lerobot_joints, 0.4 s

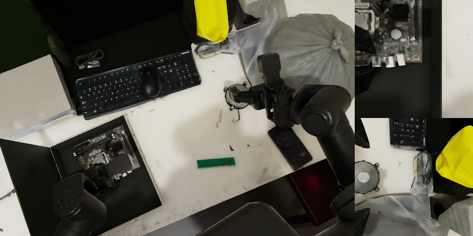R joints 17 -22 -15 -126 -61 68 -40, 377 -344 179, 56 -12 -82, -22 -98 0, 95. L joints -20 41 -58 -99 -28 41 -60, 330 179 34, -1 -15 -99, -100 6 0, 25. Camera 198 3 1117, 19 -10 -98, -47 -88 0
{"right_j1.pos": 16.5, "right_j2.pos": -21.8, "right_j3.pos": -15.0, "right_j4.pos": -126.5, "right_j5.pos": -61.4, "right_j6.pos": 68.4, "right_j7.pos": -40.1, "right_grip.pos": 100, "left_j1.pos": -19.8, "left_j2.pos": 41.0, "left_j3.pos": -57.7, "left_j4.pos": -99.0, "left_j5.pos": -28.4, "left_j6.pos": 40.6, "left_j7.pos": -60.3, "left_grip.pos": 26}

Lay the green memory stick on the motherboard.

{"right_j1.pos": 16.5, "right_j2.pos": -21.8, "right_j3.pos": -15.0, "right_j4.pos": -126.5, "right_j5.pos": -61.4, "right_j6.pos": 68.4, "right_j7.pos": -40.1, "right_grip.pos": 100, "left_j1.pos": -19.8, "left_j2.pos": 41.7, "left_j3.pos": -57.5, "left_j4.pos": -100.5, "left_j5.pos": -28.4, "left_j6.pos": 41.2, "left_j7.pos": -61.0, "left_grip.pos": 38}
